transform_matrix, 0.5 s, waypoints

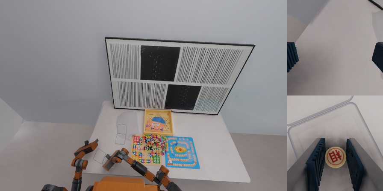R 346 217 30, 27 42 -87, 84 -55 0, 23. L 464 386 91, 78 -2 -62, 28 -89 37, 88. Camera -40 -63 1239, 70 1 -71, 5 -100 3
right matrix: 0.476 0.837 0.272 0.346 0.723 -0.548 0.421 0.217 0.501 -0.004 -0.866 0.030; gripper: 0.023
left matrix: 0.556 0.276 0.784 0.464 0.464 -0.886 -0.016 0.386 0.690 0.373 -0.620 0.091; gripper: 0.088

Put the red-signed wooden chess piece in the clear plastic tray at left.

right matrix: 0.479 0.835 0.271 0.345 0.721 -0.550 0.420 0.216 0.500 -0.006 -0.866 0.019; gripper: 0.038
left matrix: 0.555 0.276 0.785 0.465 0.462 -0.887 -0.016 0.387 0.691 0.372 -0.620 0.093
